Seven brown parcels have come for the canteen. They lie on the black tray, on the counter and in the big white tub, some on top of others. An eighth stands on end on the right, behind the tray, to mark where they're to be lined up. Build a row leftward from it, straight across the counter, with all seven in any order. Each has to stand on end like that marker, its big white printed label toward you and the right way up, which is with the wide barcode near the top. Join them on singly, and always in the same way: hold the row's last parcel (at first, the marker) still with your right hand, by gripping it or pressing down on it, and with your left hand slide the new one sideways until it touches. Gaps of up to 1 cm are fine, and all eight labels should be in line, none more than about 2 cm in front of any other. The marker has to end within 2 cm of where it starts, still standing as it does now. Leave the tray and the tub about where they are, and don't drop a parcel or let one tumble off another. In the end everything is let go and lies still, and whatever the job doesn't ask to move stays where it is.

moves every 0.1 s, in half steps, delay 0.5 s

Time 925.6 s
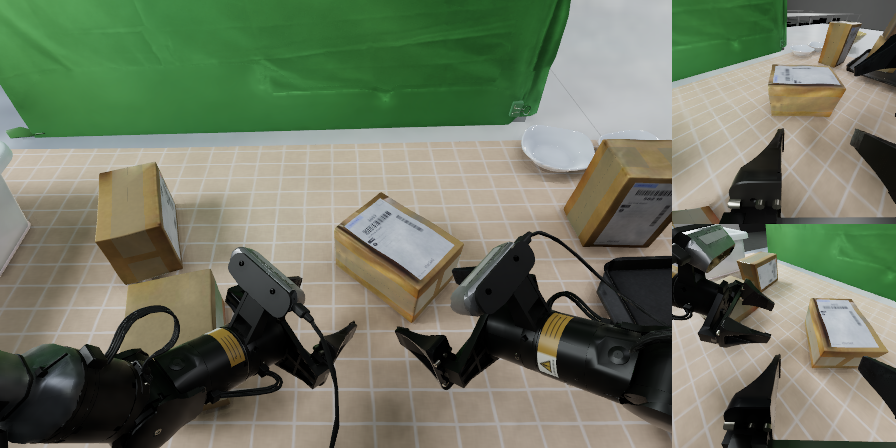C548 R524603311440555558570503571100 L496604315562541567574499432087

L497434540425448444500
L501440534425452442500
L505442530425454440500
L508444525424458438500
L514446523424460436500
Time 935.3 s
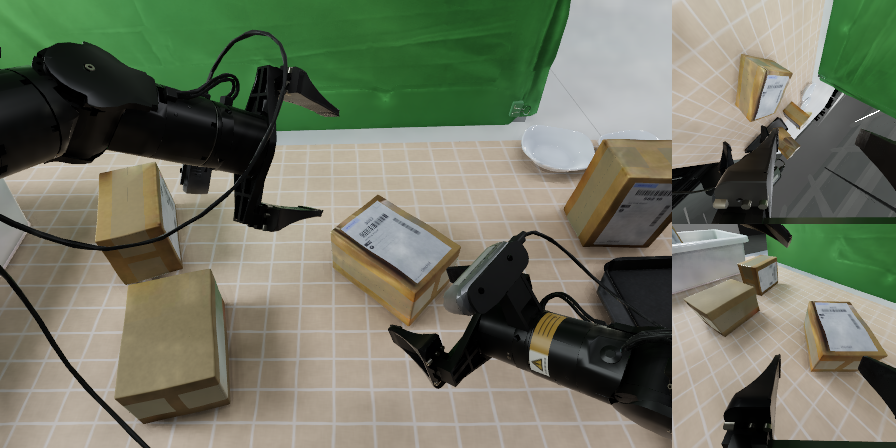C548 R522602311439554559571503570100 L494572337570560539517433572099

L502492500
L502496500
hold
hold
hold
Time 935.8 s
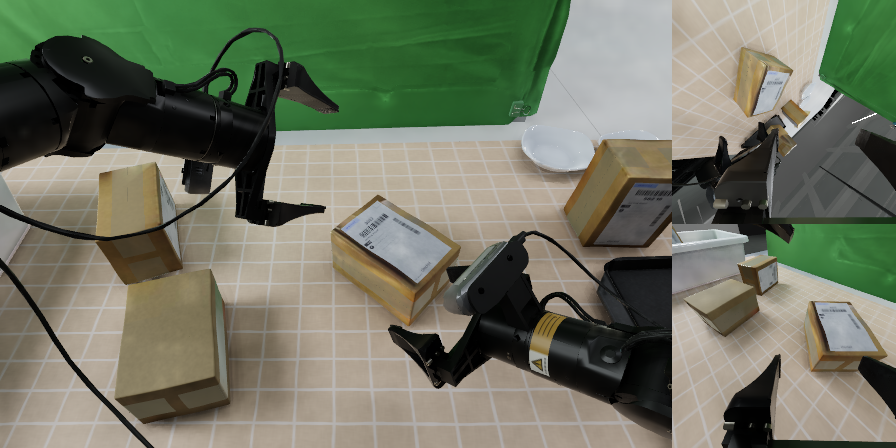C548 R522602311439554559571503570100 L494572337571560538515435575099

hold
R503508494498498496500 L502504500508502505500
R507514487497498494500 L504510500515506513500
R516536471495494484500 L510524499535516529500
R522556452492490473500 L514538499550524542500
R524558450489490471500 L516548501563530553494
R524546456492492477500 L516552501569534558494
R518526472497494486500 L516552501571538560493
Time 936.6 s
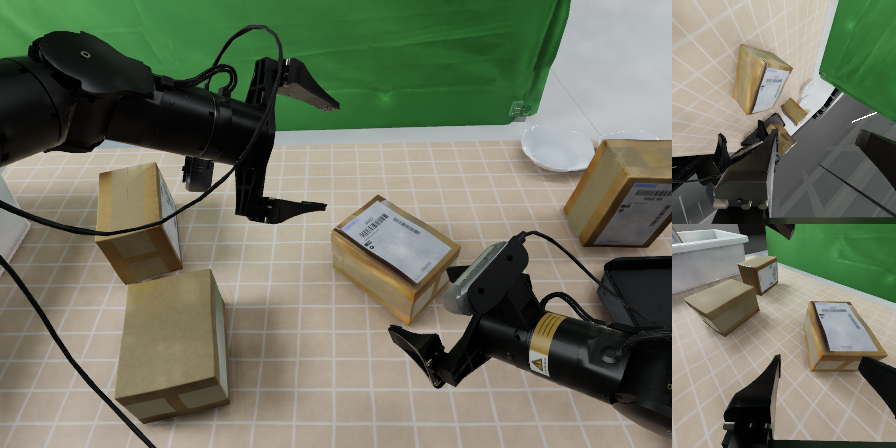C548 R522602311439554558571503571100 L495571337571559537516435574099

R511514483499496492500 L516550503573542560500
R507506489499498494500 L518548502573544560494
R507504491 L520546500573546558495
R507504493 L522544498573548556495
R507504493 L522540498571550556500
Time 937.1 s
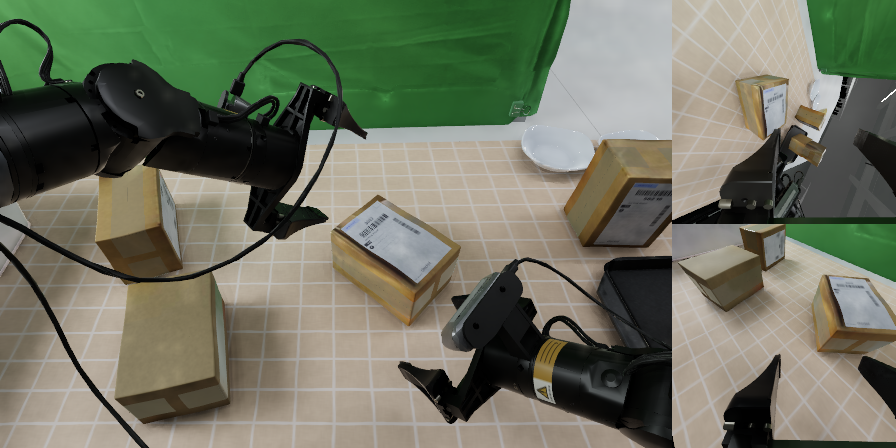C548 R525610304444564553567499574100 L499576337561564546548423543093

R505504494 L524540496571552554500
R504504496 L528540496571554552500
L532544493568556548500
L533546491566556544500
L529544491549544534500
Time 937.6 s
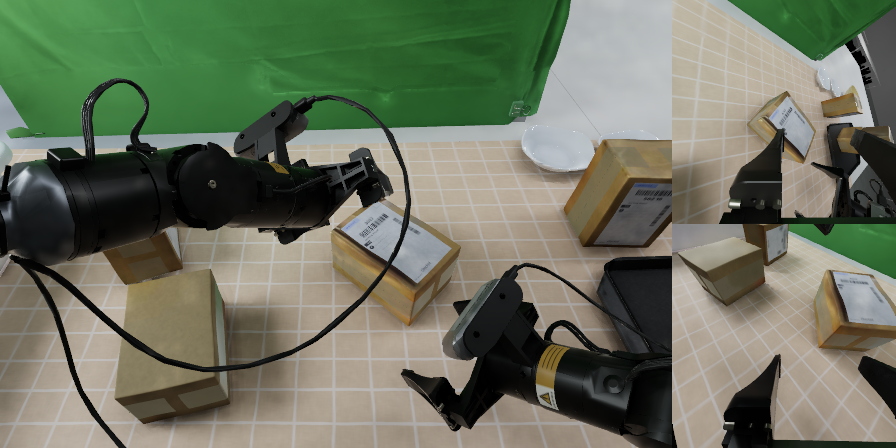C548 R525611303445565552567497575100 L505583337553562558580442489085

L527540492534534523500
L517522492519520512500
L511508493510512505500
L507500491506506501500
L505500494504504500500
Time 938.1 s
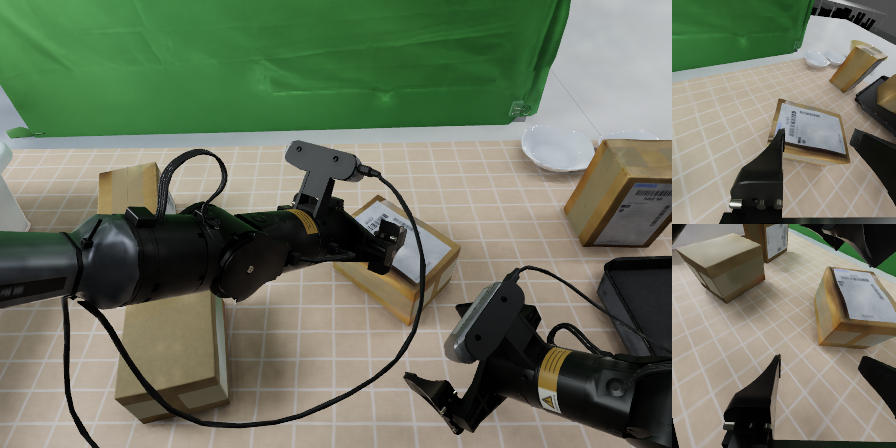C548 R526611303445566552567497575100 L511592335555554563580486442085

L507498493506504499500
L505500494
L503500494
L502502496
hold
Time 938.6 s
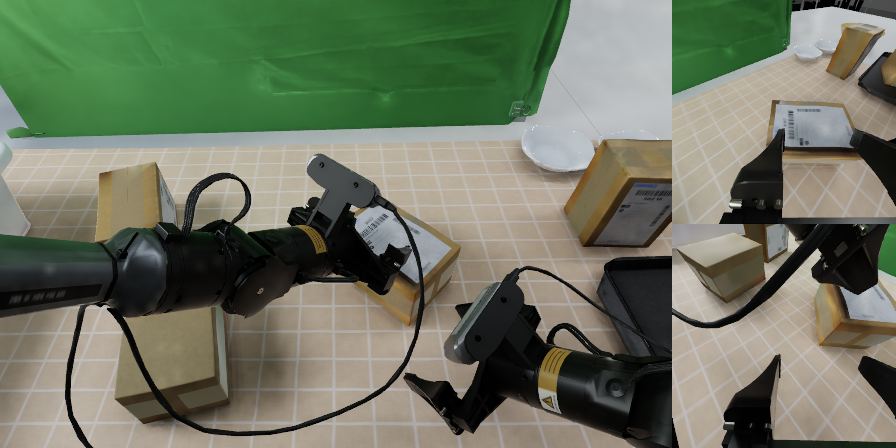C548 R526611303445566552566497575100 L514596335558553563575498433085

hold
hold
hold
L502508502498500502500
L504516504496500502500
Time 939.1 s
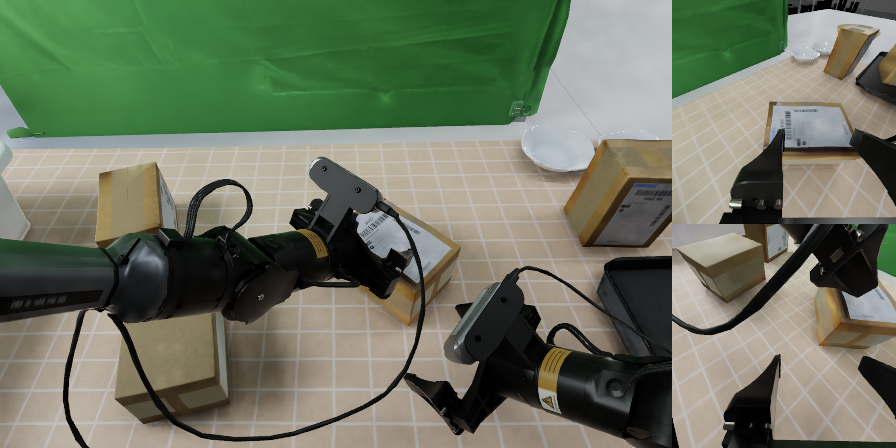C548 R526611303445566552566497575100 L515596334559551563573499432085

L506524505494500505500
L509526509494500505500
L507522507496500504500
L502520504494500505500
L500518500495502506500
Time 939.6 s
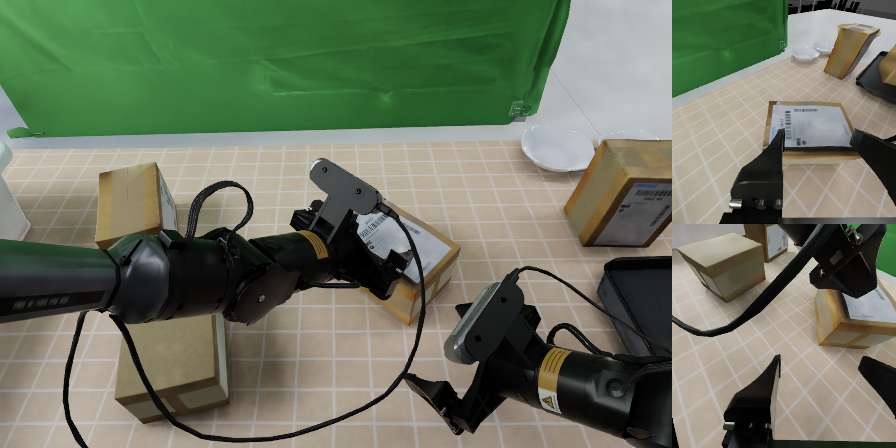C548 R526611303445566552566497575100 L515597334558551563573499432085

L498516498495500506500
L498516498495500506500
L496514498494500505500
L498514498494500505500
L496514498494500505500
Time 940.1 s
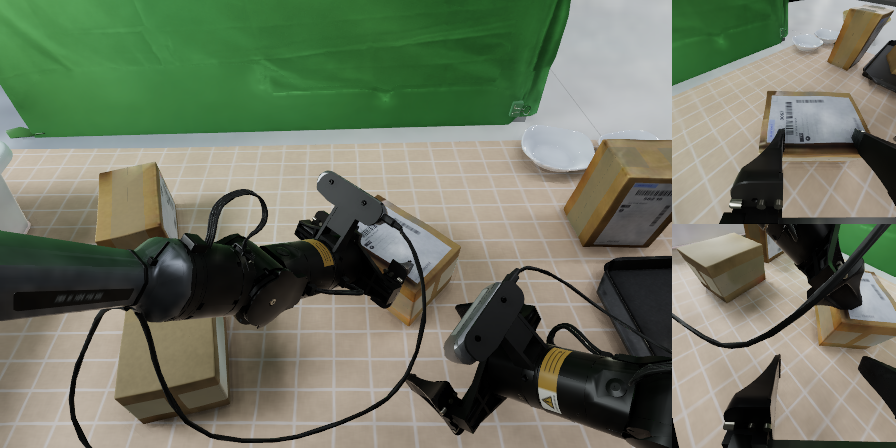C548 R526611303445566552566497575100 L515603334557555561574499432085

L496514498494500505500
L496514498494500505500
L496512498496500504500
L496512498
L496512498
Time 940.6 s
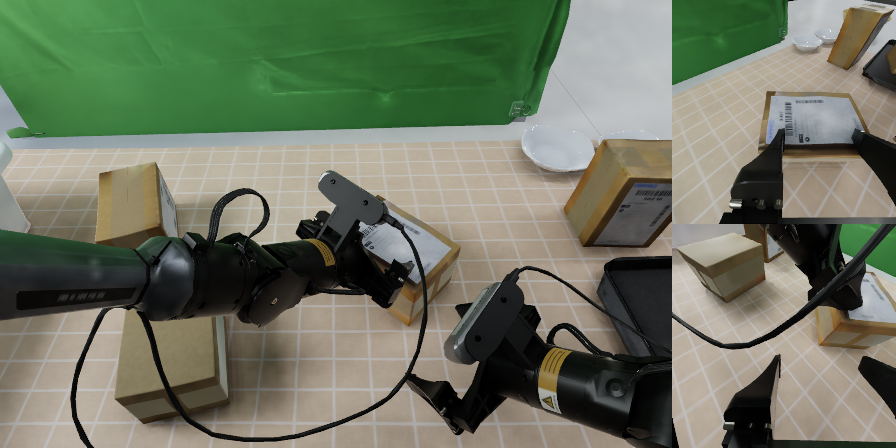C548 R526611303445566551566497575100 L516603334557555561573499432085

L496510498
L496510498
L498510498
L498508498
L498506498
